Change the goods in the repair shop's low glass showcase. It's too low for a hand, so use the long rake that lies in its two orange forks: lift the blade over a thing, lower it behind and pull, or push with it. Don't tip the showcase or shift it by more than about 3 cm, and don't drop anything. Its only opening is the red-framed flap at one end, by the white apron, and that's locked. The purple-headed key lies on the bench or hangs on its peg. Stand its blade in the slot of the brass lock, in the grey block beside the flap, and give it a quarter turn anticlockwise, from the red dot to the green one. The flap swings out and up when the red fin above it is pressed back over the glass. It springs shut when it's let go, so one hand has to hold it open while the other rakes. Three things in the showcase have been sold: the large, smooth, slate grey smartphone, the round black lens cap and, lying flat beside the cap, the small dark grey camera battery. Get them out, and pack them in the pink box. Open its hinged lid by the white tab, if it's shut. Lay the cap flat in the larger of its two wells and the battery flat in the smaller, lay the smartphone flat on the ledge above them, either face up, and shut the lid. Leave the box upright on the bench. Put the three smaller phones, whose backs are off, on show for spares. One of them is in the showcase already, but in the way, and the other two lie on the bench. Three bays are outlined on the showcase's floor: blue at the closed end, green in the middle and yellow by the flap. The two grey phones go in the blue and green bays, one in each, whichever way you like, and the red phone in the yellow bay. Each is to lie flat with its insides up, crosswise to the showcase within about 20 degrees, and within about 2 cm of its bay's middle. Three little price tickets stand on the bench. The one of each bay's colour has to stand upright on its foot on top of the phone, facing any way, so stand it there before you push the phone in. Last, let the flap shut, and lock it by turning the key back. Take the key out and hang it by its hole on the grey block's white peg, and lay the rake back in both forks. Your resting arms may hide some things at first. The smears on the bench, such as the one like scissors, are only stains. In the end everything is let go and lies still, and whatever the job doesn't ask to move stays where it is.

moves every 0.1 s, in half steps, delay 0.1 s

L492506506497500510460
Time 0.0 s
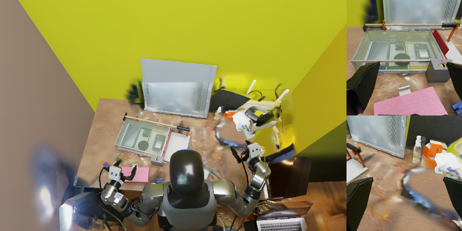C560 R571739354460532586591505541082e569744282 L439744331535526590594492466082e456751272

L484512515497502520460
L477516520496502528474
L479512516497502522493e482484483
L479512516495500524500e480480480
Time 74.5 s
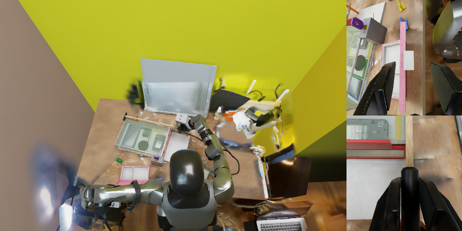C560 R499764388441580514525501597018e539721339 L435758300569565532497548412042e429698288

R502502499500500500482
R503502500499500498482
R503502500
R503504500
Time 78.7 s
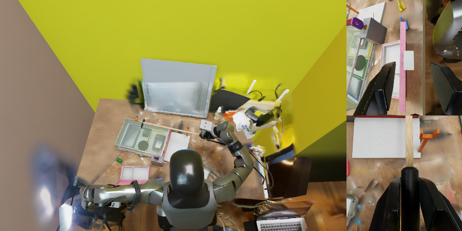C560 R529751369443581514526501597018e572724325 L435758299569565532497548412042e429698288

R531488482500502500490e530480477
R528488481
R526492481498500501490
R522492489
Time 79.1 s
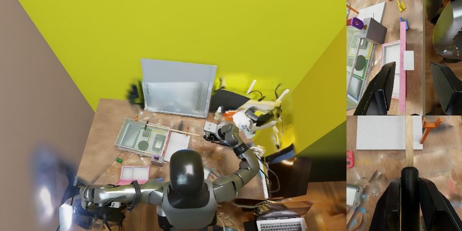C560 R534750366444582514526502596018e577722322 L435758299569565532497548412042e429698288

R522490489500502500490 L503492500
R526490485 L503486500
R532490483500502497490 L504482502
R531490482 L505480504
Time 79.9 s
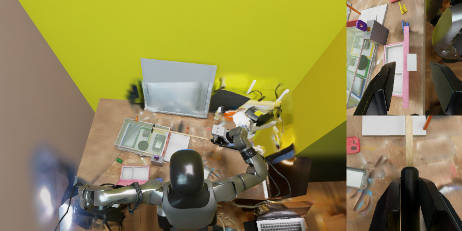C560 R544748360446583514527502596018e582718314 L435753298569566531498544410042e430695286

R519492488 L507488522510500497460
R526490488 L510494517504498495460
R534488485502504499490 L510496517502496493473
R531488484 L512496519502496493492
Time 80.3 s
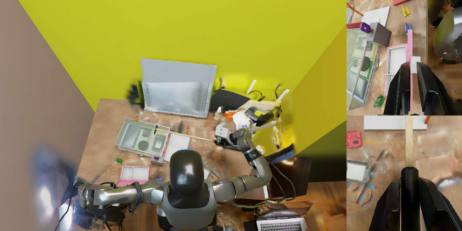C560 R547747358447584514528502596018e584715311 L436752300569564533499546411004e431693287

R529486486500502497490 L513498518501496492500
R531486484e511468474 L514496519501496492500
R531486484e511466472 L513498518501496492500
R524488489 L511498514501498494500
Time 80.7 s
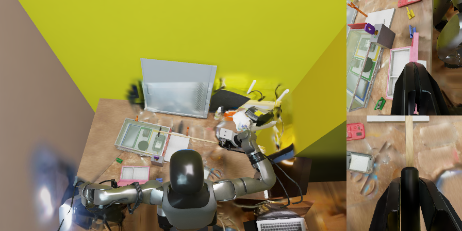C560 R552746354449585513528502596018e586712306 L438751303571562534503546411000e431694287

R521488494 L511498514501498494500
R528488491502504499490 L512496516502498493500
R532488486 L513496518502496493500
R532484486 L514496519501496492500e499498516
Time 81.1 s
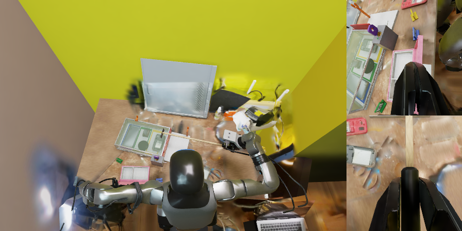C560 R556746352449585513528502596018e587709302 L439751304572560535505546411000e431694288

R533484488502502499490e504472475 L514496519501496492500e499498516
R534482489e503470478 L515496524507498492500
R532482489503502498490 L514494529510498493500
R521484494 L510496517505498494500
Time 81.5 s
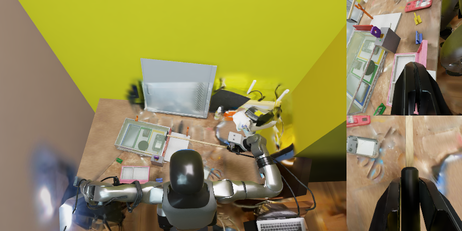C560 R562745349450586512529503596018e588706298 L441751306573558536509545411000e431694290

R522488496 L507502522500496497500
R528496494 L504510529498494501500
R534502489502504496490 L503512540500492503500
R534500489e500486483 L502512546504492505500
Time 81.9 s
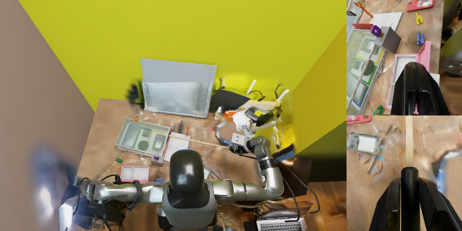C560 R565744347450585513529502596018e588706296 L442752308573558536511542410000e430694291

R534500489e501482484 L502512546504494505500
R530498490 L501512547504494505500
R528494494504502499490 L502510549504494505500
R527498492 L501506542504494505500
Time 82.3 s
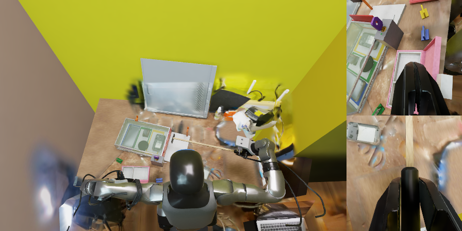C560 R570745344451586514529501596018e588705293 L443755313570562537513539409000e430694293

R525510494 L509498536506494498500
R520520497e499486498 L517490530504496492500
R519528496499500498490e500484503 L522488523504498489500
R518530497 L524486522503498488500
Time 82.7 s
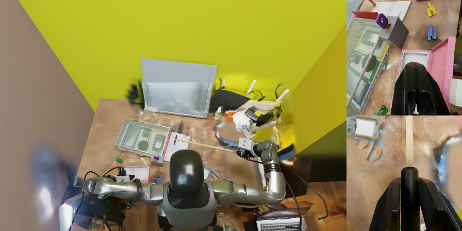C560 R573748343452587514529501596018e588706292 L444756317569562538516539409000e430694294

R516528498 L526484521502498486500
R518530497500502503490 L526484521502498486500
R520534493 L526482521502498486500
R518526494 L520486517503498490500
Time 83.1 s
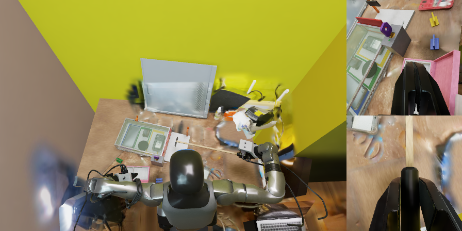C560 R575752343450586514528500596018e588706293 L448754319573557538519536409000e430694295

R518526494e499498506 L518486517503498490500
R518526497e500500507 L520486517502498489500
R518530497 L523486518502498486500
R518530497500502503490 L526482521502498486500
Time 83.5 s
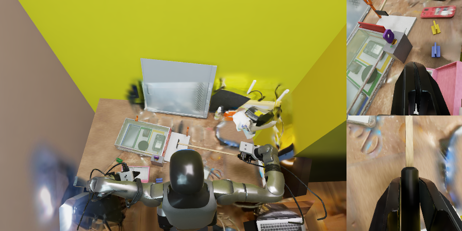C560 R576757343450586514528500596018e588708294 L451753321575554538522534409000e431694295

R521536492 L527482522504498485500
R523536490 L526482521502498486500
R522536489 L526482521504498485500
R520524493 L519486516503498490500
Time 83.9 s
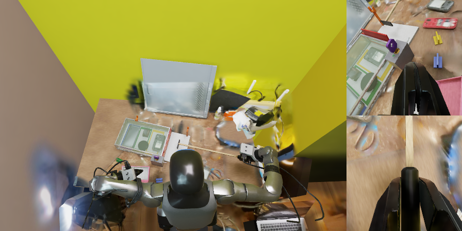C560 R578763343449584515528500596018e588712295 L455751323579548538525531408000e431694296

R516514491 L520490523500498493500
R512504493 L522494526496498495500
R510500493e501484502 L525496536496496495500
R510500493e502482503 L526494538496496495500
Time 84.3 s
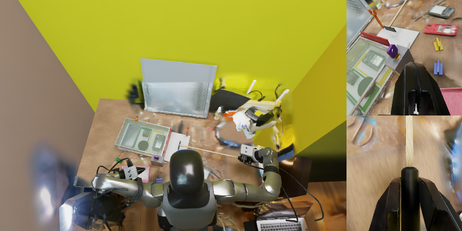C560 R579765342449585514527501596018e588714295 L458750325580547537526528408000e432693298

R509498498 L525494536495496496500e502494493
R508500497 L526492538495496496500e500494490
R509498498 L524496535491494494500
R509496498 L518506521486494495500
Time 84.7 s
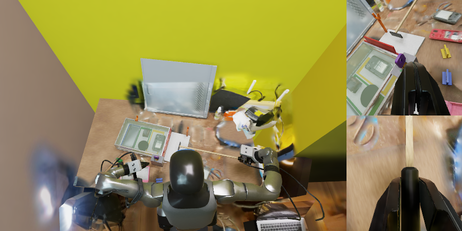C560 R579766342449585513527501596018e588713296 L462749331580547536528525407000e432691298

R508496497 L520498530491490504500
R508496497 L523494530488486514500
R510498497 L522494526488486514500
R509496498 L523502520482482513500
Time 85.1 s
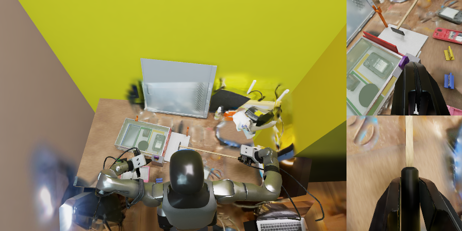C560 R579766342449585513527501596018e588713296 L464749335577553537530521407000e434688298

R509496498 L517518510472480516500
R508498497 L518510511478482514500
R510498497 L519514508475482514500
R510498497e501484504 L522506516478482517500
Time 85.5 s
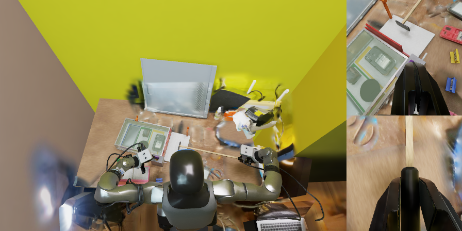C560 R579766342449585513527501596018e588712296 L468749339566564539539515409000e434688290

R510498497e501484504 L523500520484486515500
R509498496 L525496524493490508500
R508498497 L526496525500490500500
R509496498 L529498528502490496500
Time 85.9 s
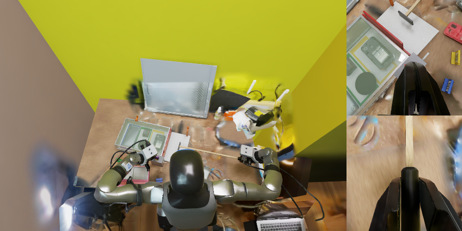C560 R579766342449585513527501596018e588711296 L471750342557573538547509412000e433690291

R509496498 L529498528505490496500e480544517
R510498497 L527498530505490496500
R510496497 L526500528503488498500
R510496497 L522508523500488497500
